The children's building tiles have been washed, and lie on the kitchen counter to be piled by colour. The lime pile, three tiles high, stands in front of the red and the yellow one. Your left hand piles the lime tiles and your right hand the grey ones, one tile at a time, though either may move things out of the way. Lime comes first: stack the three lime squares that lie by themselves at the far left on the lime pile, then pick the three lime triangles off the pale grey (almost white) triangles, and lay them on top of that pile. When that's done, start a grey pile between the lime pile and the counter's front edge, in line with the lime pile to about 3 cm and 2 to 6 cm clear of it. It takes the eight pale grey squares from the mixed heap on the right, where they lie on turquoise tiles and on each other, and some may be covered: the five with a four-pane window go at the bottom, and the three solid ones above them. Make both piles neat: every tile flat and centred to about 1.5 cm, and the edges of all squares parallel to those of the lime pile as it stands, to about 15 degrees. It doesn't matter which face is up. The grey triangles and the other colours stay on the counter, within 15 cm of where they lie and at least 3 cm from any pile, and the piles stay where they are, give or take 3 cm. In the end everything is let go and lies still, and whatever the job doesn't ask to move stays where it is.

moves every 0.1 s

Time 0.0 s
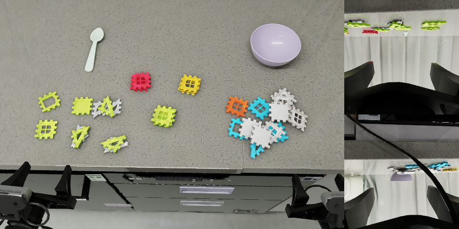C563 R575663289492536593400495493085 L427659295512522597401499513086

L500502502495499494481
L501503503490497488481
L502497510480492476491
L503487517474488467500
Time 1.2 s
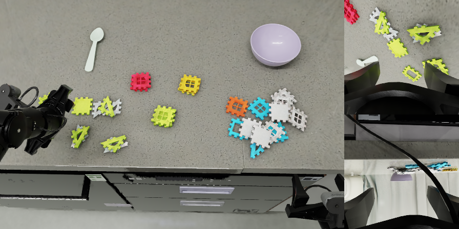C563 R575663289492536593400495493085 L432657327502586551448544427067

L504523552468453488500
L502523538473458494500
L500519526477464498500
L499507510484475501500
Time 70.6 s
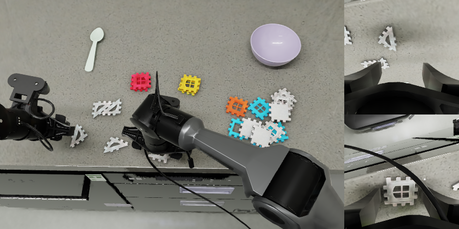C563 R490679312492599511405489528066 L425661320512589544402503522062

R521477506
R540473513501500501500
R561481521501498498500
R573489526500497496500
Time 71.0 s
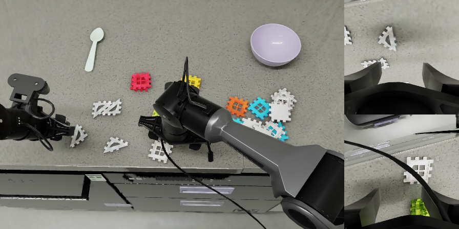C563 R503671316491599512404488527066 L425661320512589544402503522062

R579495527501494495500
R580497529503492496500
R579497530505491497500
R578497531506491497500
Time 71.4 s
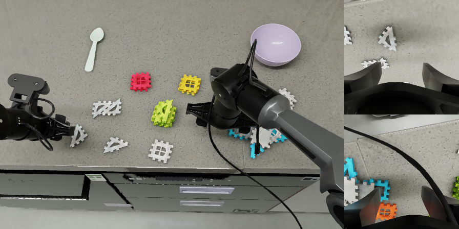C563 R530668324494599514403491521066 L425661320512589544402503522062

R578497530505491497500
R578498530504492497500
R574500528503494497500
R569503526502495498500
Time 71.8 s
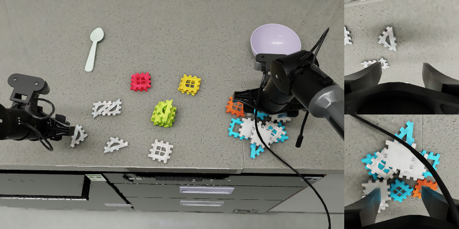C563 R556666332496598518401493514066 L425661320512589544402503522062

R547511519501497499500
R527518513
R510518508
R501515505
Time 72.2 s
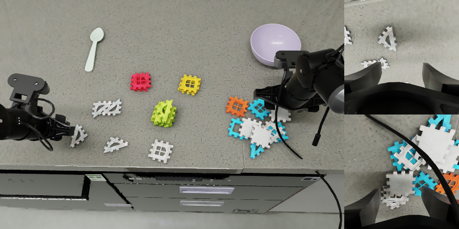C563 R566668335497598519401495511066 L425661320512589544402503522062

R500510504
R499508504
R499508503
R499508503
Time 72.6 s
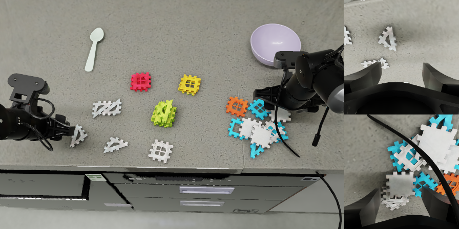C563 R566669335496598519401494511066 L425661320512589544402503522062

R500506503
R500504502
R500502501
hold
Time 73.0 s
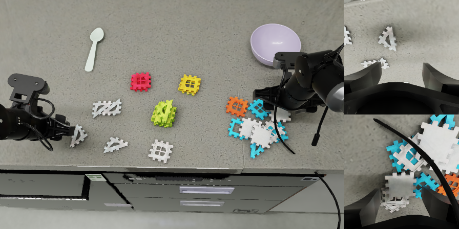C563 R566671336496598518401493511066 L425661320512589544402503522062

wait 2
R500505500
R500511501
R500514501
R500513500
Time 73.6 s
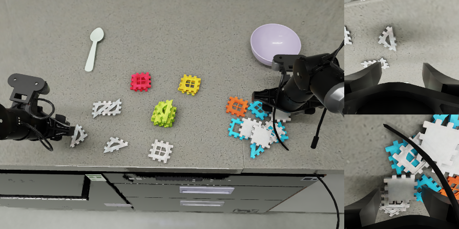C563 R566674336495598518401493511066 L425661320512589544402503522062

R500508500
R500503500
hold
hold
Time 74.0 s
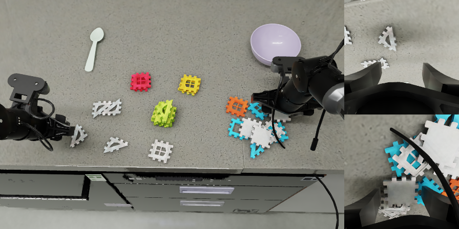C563 R566675336495598518401493511066 L425661320512589544402503522062

hold
R500500500500500500460
R500500500500500500460
R501500500500500500460
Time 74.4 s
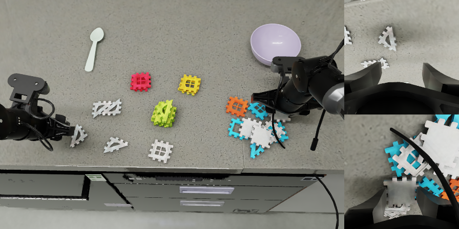C563 R566675336495598518401493511047 L425661320512589544402503522062

R500500500500500500460
R500500500500500500460
R500500500500500500460
R500492499
R500484499
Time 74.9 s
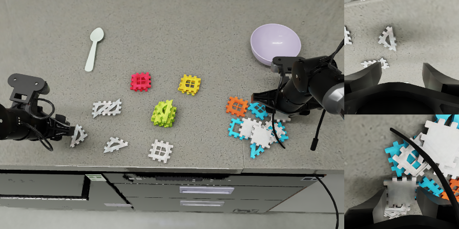C563 R566675336495598518401493511047 L425661320512589544402503522062

R500479498
R500475499
R500481500
R500487500
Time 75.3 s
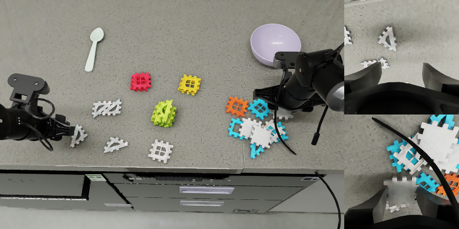C563 R566670336496598518401493512047 L425661320512589544402503522062

R500492500
R499493500
R499493500
R499493500
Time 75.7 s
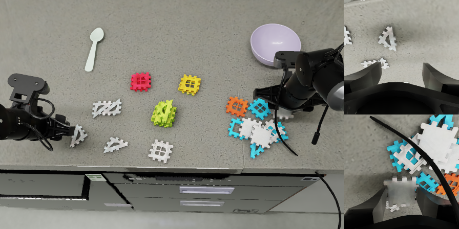C563 R566670336496598518401493512047 L425661320512589544402503522062

R499494500
R500496500
hold
hold
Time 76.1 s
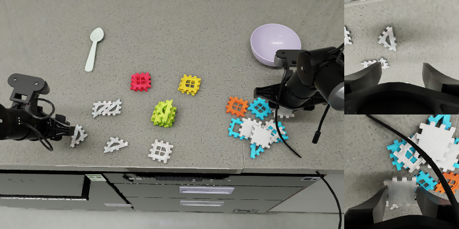C563 R566669336495598518401493511047 L425661320512589544402503522062

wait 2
R486500496
R473500491499499501490
R448499482497500502490
R431500474494500502490
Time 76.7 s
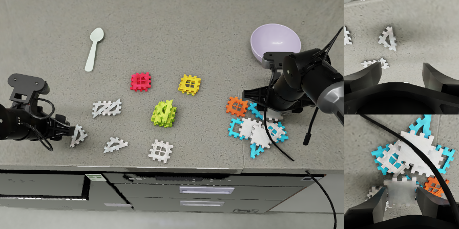C563 R556668333494598517401492510047 L425661320512589544402503522062

R421499470493501502490
R419500469492502502490
R426506470492502501490
R433511472493502500490
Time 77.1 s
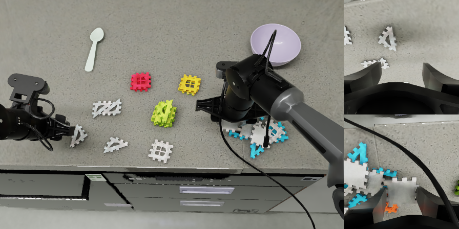C563 R529667325491599511401490510047 L425661320512589544402503522062

R454524480496502499490
R473535488497502499490
R489534494
R497529497
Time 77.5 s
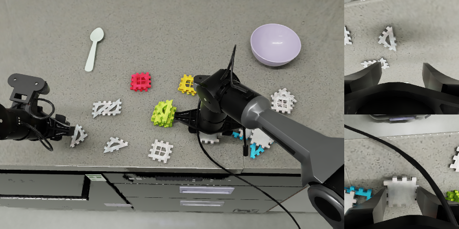C563 R520675322492599509401491511047 L425661320512589544402503522062

R499519497
R499511497
R500507496
R501506496
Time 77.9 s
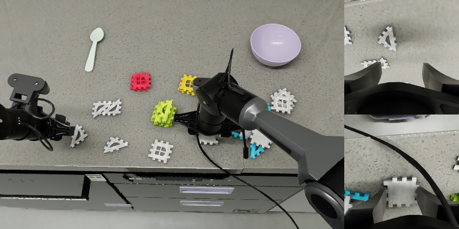C563 R519678322492599509401491512047 L425661320512589544402503522062

R501506496
R501505497
R500503498
R500502499
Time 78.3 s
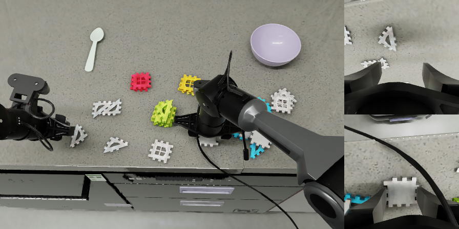C563 R520679321492599508401491512047 L425661320512589544402503522062

hold
hold
hold
hold
R500500500500500500520
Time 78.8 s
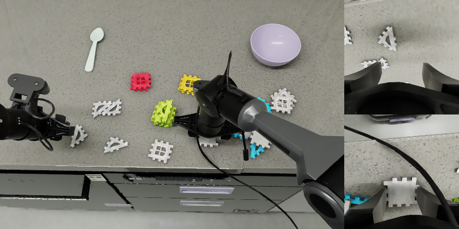C563 R520679321492599508401491512048 L425661320512589544402503522062

R500500500500500500520
R500500500500500500516
hold
hold
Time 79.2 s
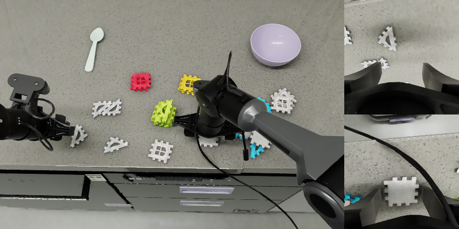C563 R520679321492599508401491512065 L425661320512589544402503522062

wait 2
R500492500
R500485500
R509474503
R517463507
R535468517501501500500
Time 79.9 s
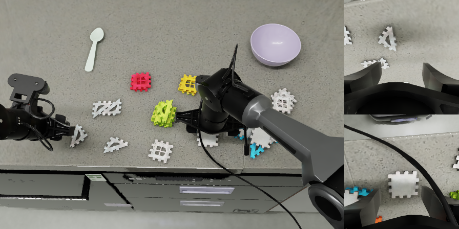C563 R522673322493599508401492512065 L425661320512589544402503522062

R551477525501503499500
R564487531501504499500
R570491533501505499500
R574493533501505498500
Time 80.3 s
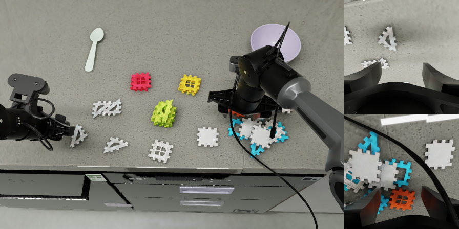C563 R543669332494599509402492518065 L425661320512589544402503522062

R574494532501505498500
R568496531501503499500
R563499530
R544507520
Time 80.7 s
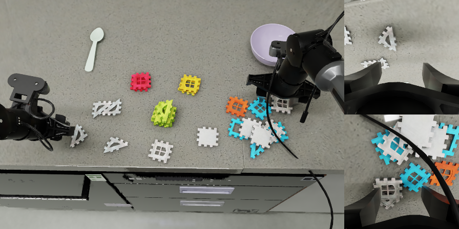C563 R565670341495599510403493523065 L425661320512589544402503522062

R526512512
R511508506
R504503504
R502500502
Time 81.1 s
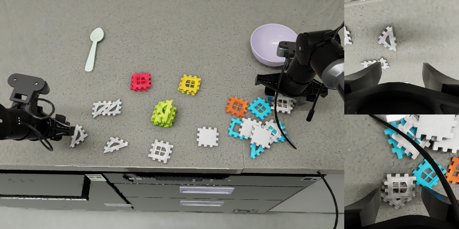C563 R569672342495599509403494522065 L425661320512589544402503522062

R502499501
R502499501
hold
hold
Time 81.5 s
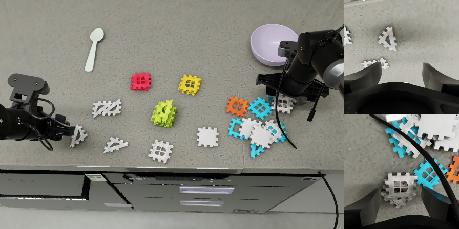C563 R570672343495599509403493522065 L425661320512589544402503522062

hold
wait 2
R500504500500501499500
R500510500
R500512500
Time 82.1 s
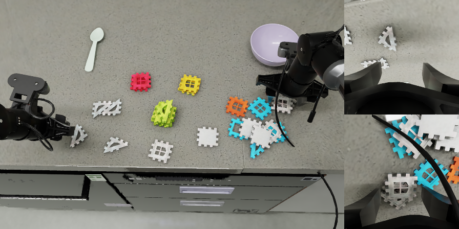C563 R570674343495599509403493522065 L425661320512589544402503522062

R500513500
R500509500
R500504501
R500502500
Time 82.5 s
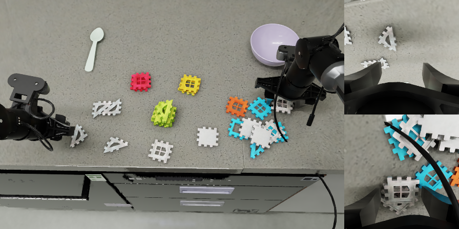C563 R570676343495599509403493522065 L425661320512589544402503522062

hold
hold
R500501500500500499460
R500501500500500499460
R499501500500500499460
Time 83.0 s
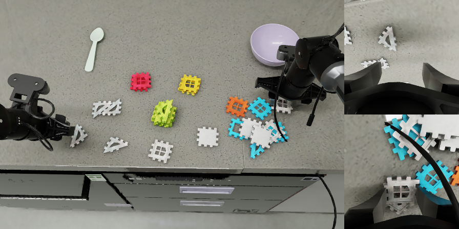C563 R570676343495599510403493523047 L425661320512589544402503522062

R499501500500500500460
R500501500500500500460
R500501500500499500460
R499492500
R499484499
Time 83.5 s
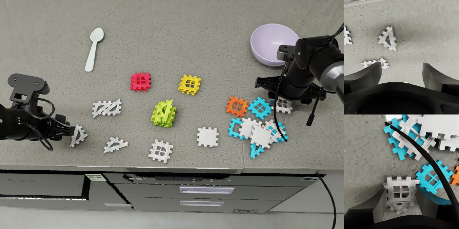C563 R570676343495599510403493523047 L425661320512589544402503522062

R500479499
R500475500
R500479500
R499484500
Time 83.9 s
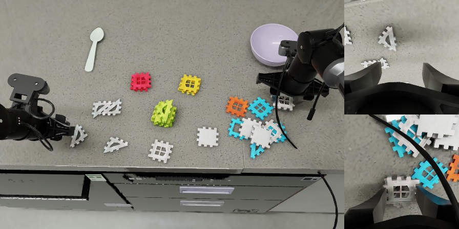C563 R570672343495599509403493523047 L425661320512589544402503522062

R499489500
R500490500
R500491501
R499491501
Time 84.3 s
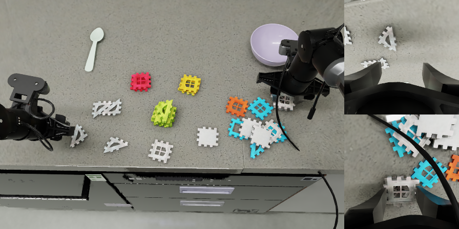C563 R570671343495599509403493523047 L425661320512589544402503522062

R499492500
R500495500
R500498500
hold
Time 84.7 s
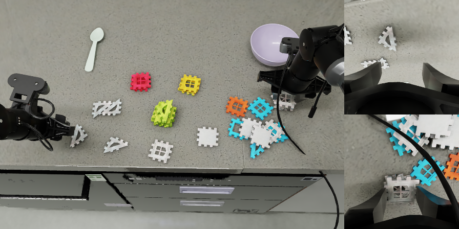C563 R570670343495599510403493522047 L425661320512589544402503522062

hold
hold
R491496496
R481493493
R460495483500502501490
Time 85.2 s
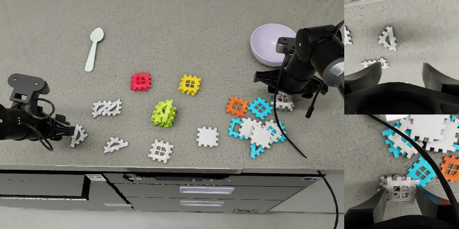C563 R566668342495599510402493521047 L425661320512589544402503522062

R445498476499503501490
R434502470499503502490
R431505467499504502490
R430506466499504502490
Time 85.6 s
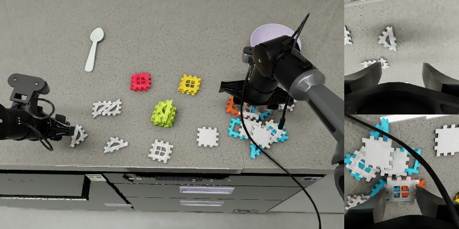C563 R543667333493599510403491522047 L425661320512589544402503522062

R430506466499505502490
R430505467500505502490
R430505469500505502490
R430505471500505503490
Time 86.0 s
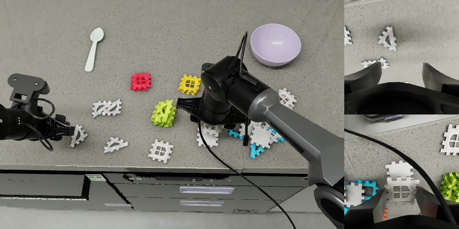C563 R518667323491599512404488524047 L425661320512589544402503522062

R430506471501504503490
R433508471501503503490
R435509472502503503490
R454518481500503500490
